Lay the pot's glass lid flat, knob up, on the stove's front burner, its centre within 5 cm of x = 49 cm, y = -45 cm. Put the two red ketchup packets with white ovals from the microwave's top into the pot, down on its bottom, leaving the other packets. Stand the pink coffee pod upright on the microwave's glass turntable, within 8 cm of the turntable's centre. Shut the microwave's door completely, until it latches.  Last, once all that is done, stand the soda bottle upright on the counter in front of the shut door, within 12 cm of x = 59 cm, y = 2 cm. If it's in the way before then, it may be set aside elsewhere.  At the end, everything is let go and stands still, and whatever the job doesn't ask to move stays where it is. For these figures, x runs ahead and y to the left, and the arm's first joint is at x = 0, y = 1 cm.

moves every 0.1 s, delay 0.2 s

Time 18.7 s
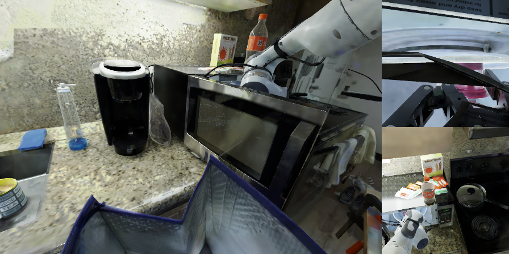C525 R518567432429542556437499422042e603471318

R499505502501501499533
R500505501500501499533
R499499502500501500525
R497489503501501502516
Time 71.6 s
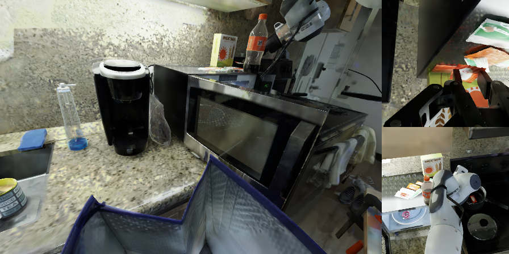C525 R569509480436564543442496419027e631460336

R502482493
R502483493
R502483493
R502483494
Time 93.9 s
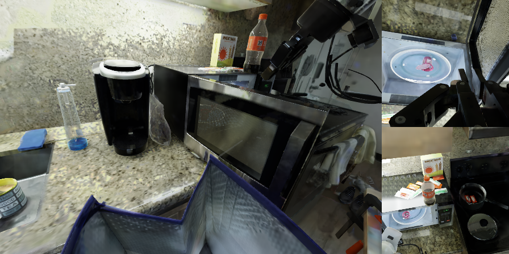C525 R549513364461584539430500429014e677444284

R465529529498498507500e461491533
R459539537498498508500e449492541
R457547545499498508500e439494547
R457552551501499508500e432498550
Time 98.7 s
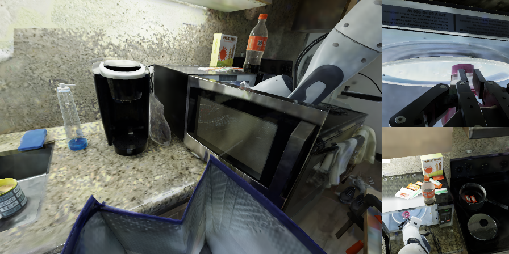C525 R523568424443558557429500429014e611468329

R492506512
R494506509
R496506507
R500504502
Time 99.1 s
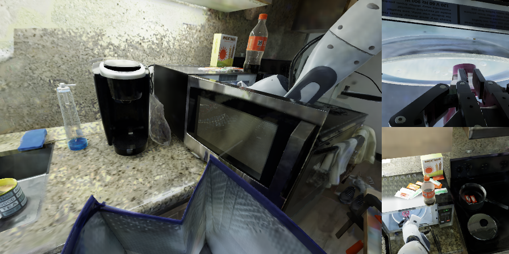C525 R521568427442558558429500429014e610470330

R503501498
R512495489
R520488481
R532478468
R540469458
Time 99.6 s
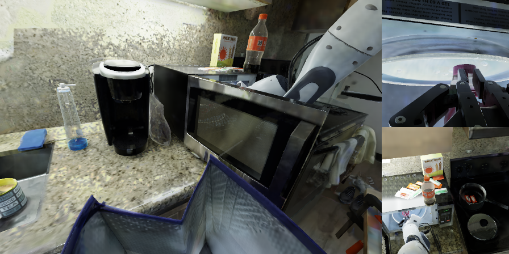C525 R521568427442558558429500429014e611469330

R540470459
R537474462
R528483473
R520491483
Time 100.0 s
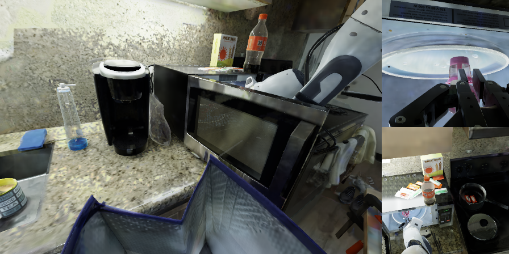C525 R529561418442558557430499429014e617461325

R514497490
R510500495
R508500497
R507499497
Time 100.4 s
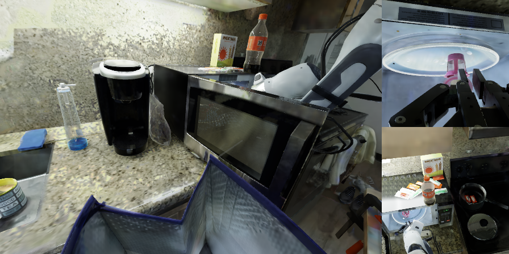C525 R532558414442559556430498429014e621457321

R505498497
R504498497
R502499498
hold
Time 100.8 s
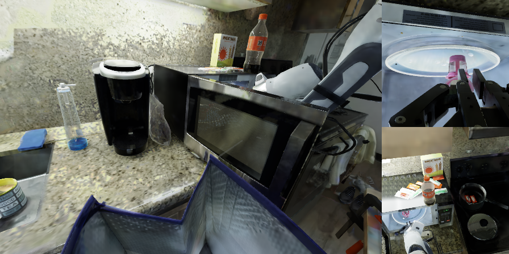C525 R534558414442559557430500429014e622457321

hold
hold
hold
hold
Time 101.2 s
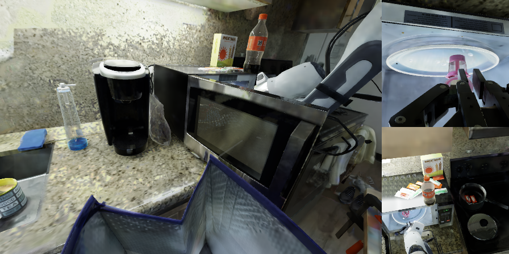C525 R535558413443559556430500429014e623456320

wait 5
R498498500e501499500
R496494495497500500500e506495497
R492487488495500500500e515490493
R489478478492499500500e525483487
R487468468489499499500e536478482
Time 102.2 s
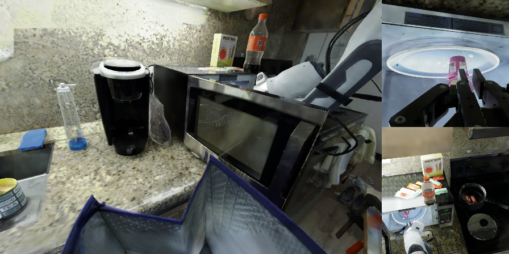C525 R534558413443561556430500429014e625455319

R490459459488499499500e546474477
R494452451487498498500e556472471
R501447445487498496500e563473467
R512445441489497494500e569476463
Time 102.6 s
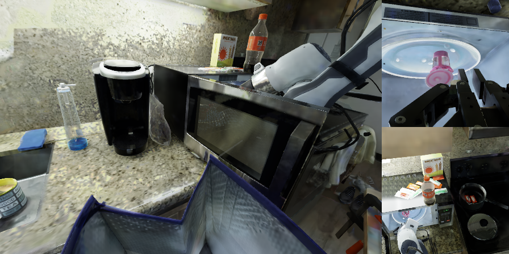C525 R528548403444567548431493428014e634449314

R522444440491498493500e572480459
R531445440493499492500e573486456
R538449442496500490500e571492454
R544454447498501490500e567497454
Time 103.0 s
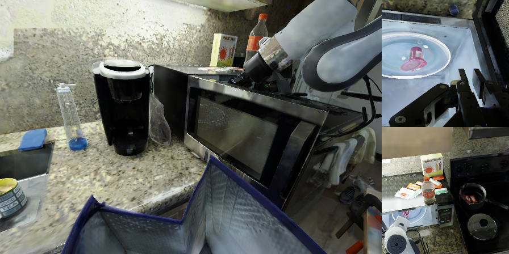C525 R529532385447576537433489427014e651444304

R547460454501502490500e561502456
R547467463502503490500e553506459
R544475472504504491500e543508464
R537482481504505493500e533508470
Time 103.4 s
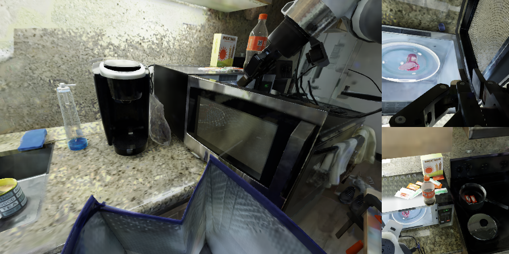C525 R539518368454583533433493426014e668443292

R527490491505505495500e521506478
R518496500504504497500e510504486
R510501506504504498500
R506503509504504499500
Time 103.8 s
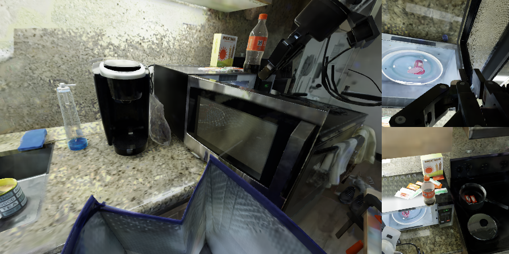C525 R547512361459585534432497427014e678444286

R504503510503503499500
R503503509503503499500
R502502509504503499500
R501501508503503499500
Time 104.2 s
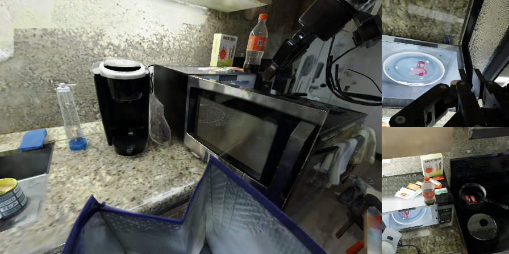C525 R548512361460585535432497427014e679445285

R499501505
R498501503
R498501502
R497501502
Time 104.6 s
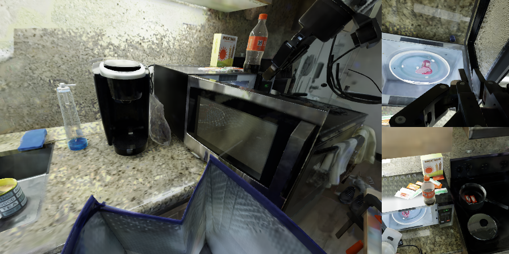C525 R550513363462584538430500429014e679445284

R497501501
R497500501
R497499501
R498499501
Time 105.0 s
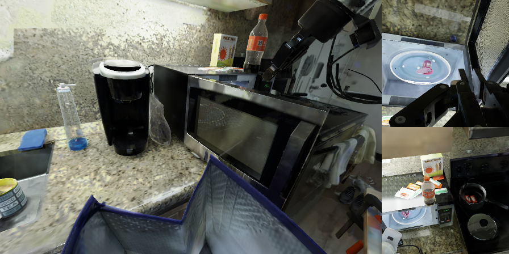C525 R549513363462584538429500429014e678445284

R499498501
R499498500
hold
hold
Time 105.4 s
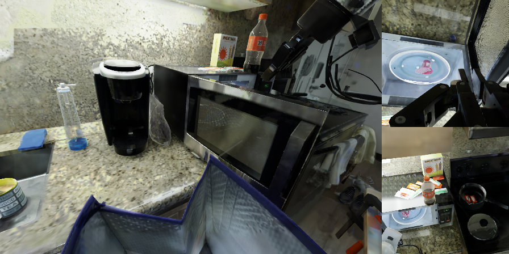C525 R549513363461584538430500429014e678445284

hold
hold
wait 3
R495499494500500500486
R490497487499500499486
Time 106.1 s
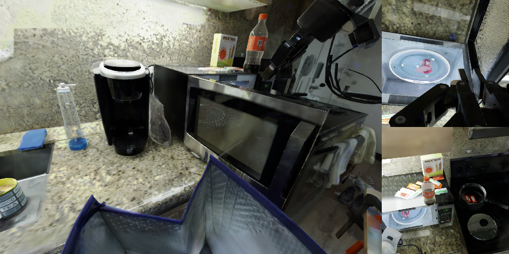C525 R549513363461584538430500429014e678444284

R480495476499500499489
R474493467498500498500
R471492463498500497500
R469494462497500497500
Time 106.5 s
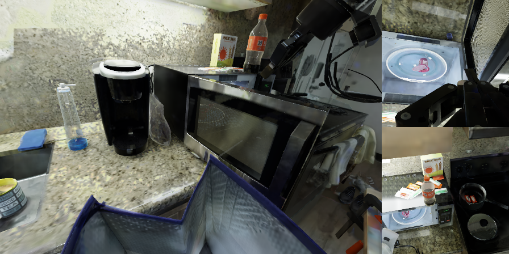C525 R545511359461584538430500429000e676444284

R467497462497500497500
R468500464497500497500
R467508465497500497500
R469513468498501497500
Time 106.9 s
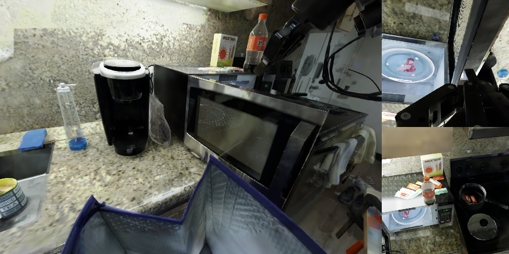C525 R535509348462585537430500428000e672443284

R474515473498501497500
R482519482499501497500
R490520490
R496519495
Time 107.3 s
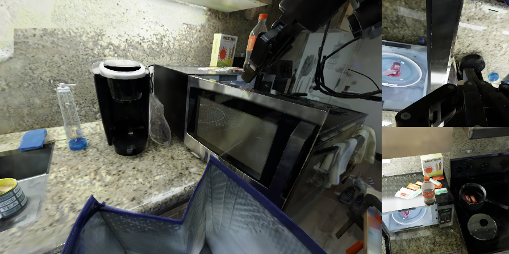C525 R527513339463586535430499429000e665443286

R498517496
R498514497
R499509497
R501509497
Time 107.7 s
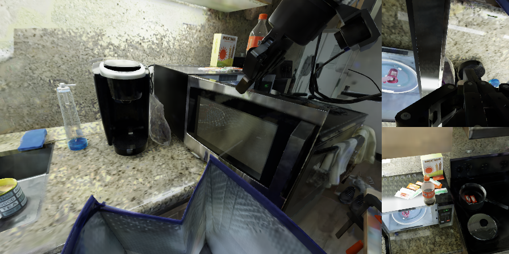C525 R525519339465587535429500429000e662442288

R502509497
R502511497
R502512497
R503510498
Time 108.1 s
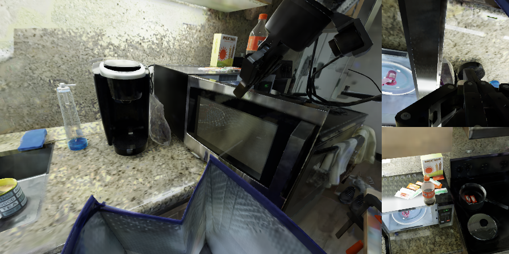C525 R525520338465587535429500429000e661442289

R503507498
R503505499
R503503499
R503502499
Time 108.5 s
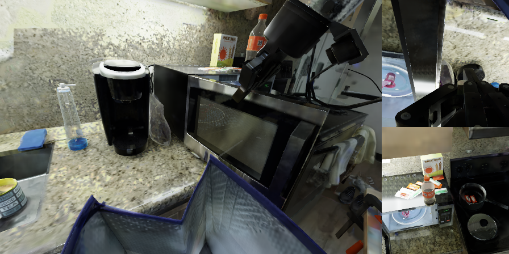C525 R525523338465587535430500429000e660442289

R503502499
R503502499
R503501499
R503499500
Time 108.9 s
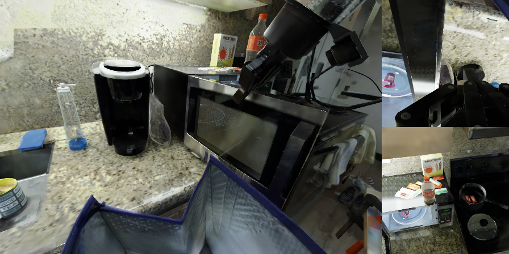C525 R525523338465587535430500429000e660442289

R503498500
R502497500
R502498500
R502499500
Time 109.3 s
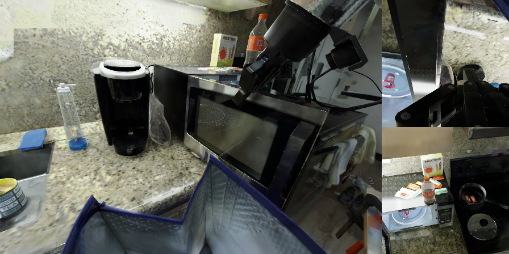C525 R525524338465587535430500429000e661442288

hold
hold
hold
hold
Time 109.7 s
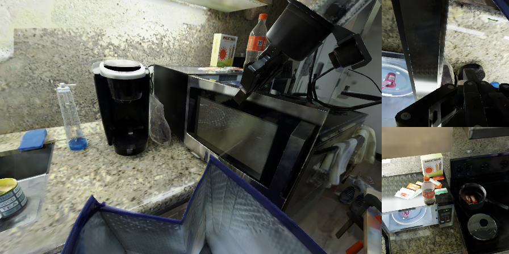C525 R526523338464586536430500429000e662442288

hold
R507500506
R515501512
R527501519
R536500524499500500500
R537499522
R541499524498501500500
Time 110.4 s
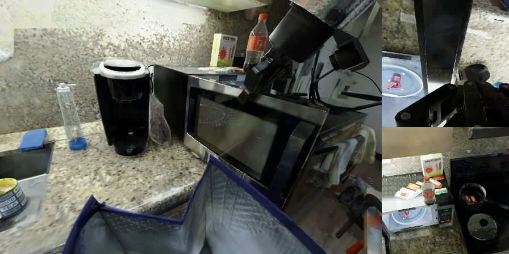C525 R530524342465586537429501430000e664442287

R542500524498502501500
R538500520
R537501523498502501500
R535501526
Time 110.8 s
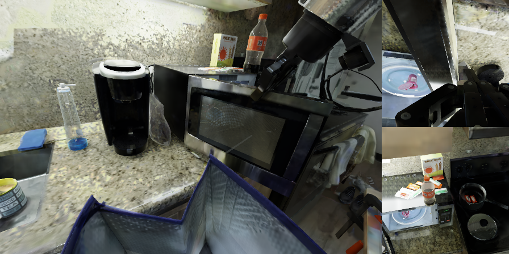C525 R542524350467586538426502433000e671443285

R531500526498501501500
R529501530498501501500
R528501533498501501500
R524501530
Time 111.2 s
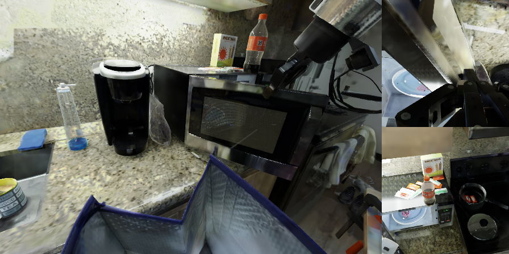C525 R551524359468586540424502435000e676444283

R522501534497501501500
R521501537
R517501535498501501500
R515502539
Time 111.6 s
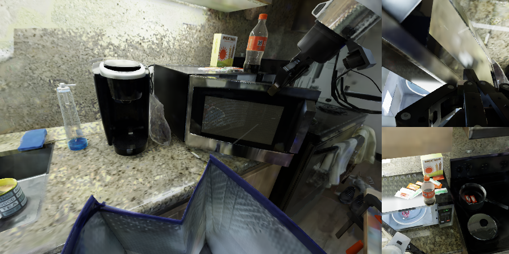C525 R559524369469586540422501437000e678445283

R512503541498501500500
R508504539
R504503544498501500500
R500502549
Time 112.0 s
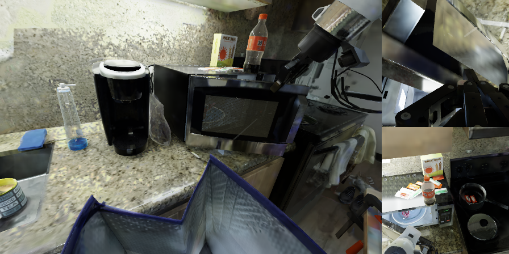C525 R565524379470586541420501439000e677444284

R498502547498501500500
R496503550498501500500
R495503553498502500500
R494503545
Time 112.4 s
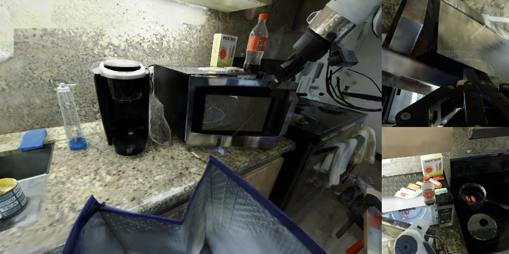C525 R568524391471586542419501441000e674443288

R493503548498502500500
R492503549
R492503540
R491503539498501500500
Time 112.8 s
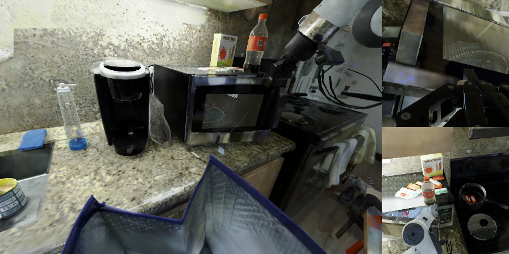C525 R569524402472586543417501444000e668442294

R490503537
R490503529
R489503526
R488503523
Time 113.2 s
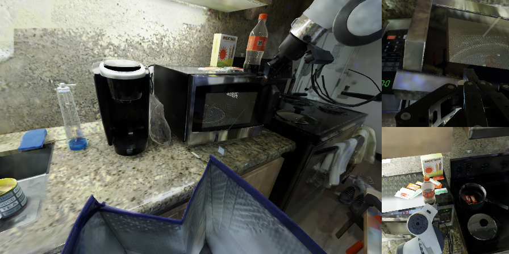C525 R568524410473586543416500446000e663442298

R487502521
R486502520
R486502520
R486502519
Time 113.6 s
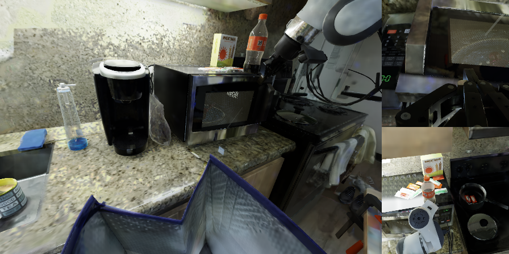C525 R567524414473586543416500446000e660442301

R487502516
R487502515
R487502515
R487502515
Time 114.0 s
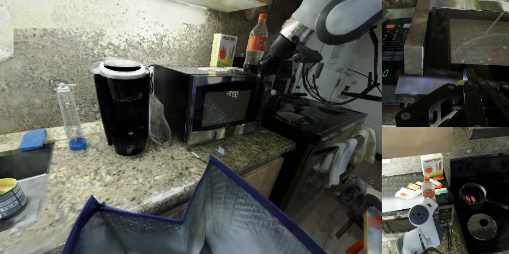C525 R565524417473586543416500446000e658442303

R487501516
R486501517
R486501517
R486501517
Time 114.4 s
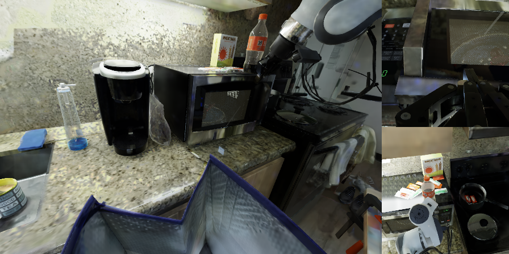C525 R565524417473587542416500446000e658442304

R486501516
R486501516
R487501516
R487501515
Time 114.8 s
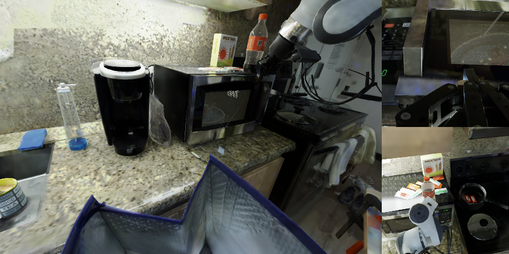C525 R565524418473587542416500446000e657442304

R487501515
R487501515
R487501515
R487501515
R487501515
R487501515
R487501515
R487501515
R487501515
R487501515
R487501515
R500500500500500500500
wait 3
R499500502
R498500503
R498500503
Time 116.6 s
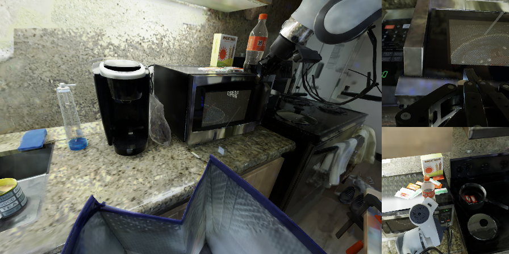C525 R565524417473587542416500446000e658442303

R502500505
R506500506
R516500510
R524500514
R529499516
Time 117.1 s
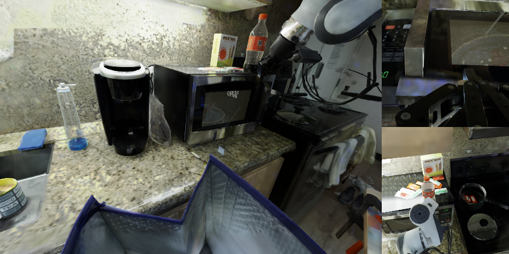C525 R566525418473587542416500446000e658442304

R529498516
R521498511
R511498508500497501500
R502499507500497501500
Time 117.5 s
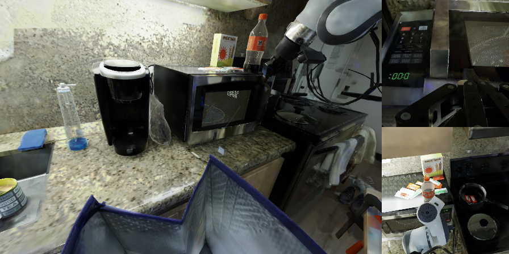C525 R575525422475587542415501447000e660442304

R497499508500497502500
R494499511
R492499514
R490499516
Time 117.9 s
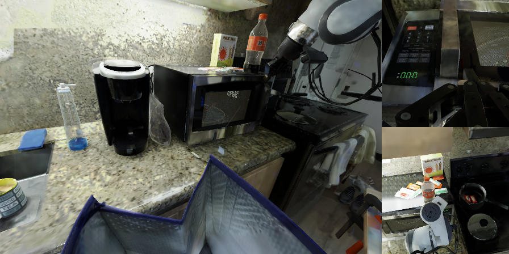C525 R576525423474587542416501446000e660442304

R490499516
R489499518
R487499520
R487499520
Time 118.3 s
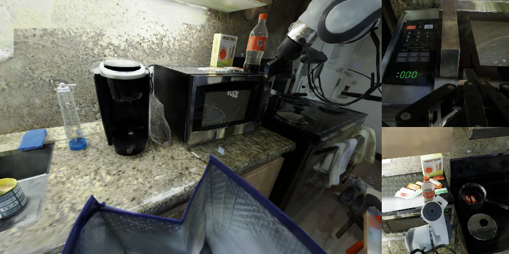C525 R575525424474587542416500446000e659443304

R487499520
R487499519
R489499517
R491501511
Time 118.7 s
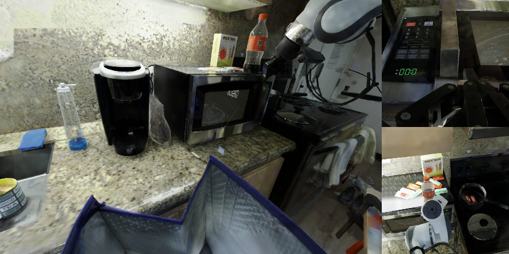C525 R574525426474587542416500446000e658443306

R492502506
R500500500500500500500
hold
hold
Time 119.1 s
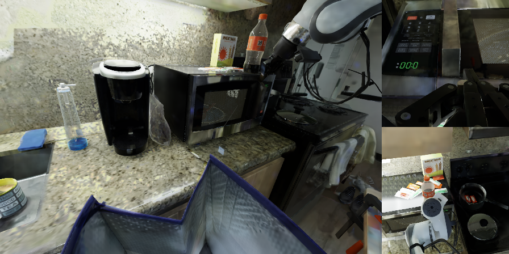C525 R574524428474586543416501446000e657443307

hold
R504494494
R508487488
R514471478
R520457467500500501500
R519443466501499502540
R514433468501499503540
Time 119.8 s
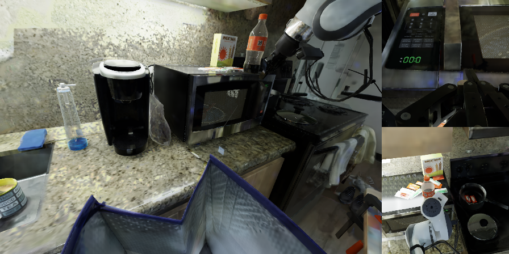C525 R575518428474585545415502447000e660443304

R510429474502498503540
R506428480503499503540
R501428488503499502538
R497430494503499502529
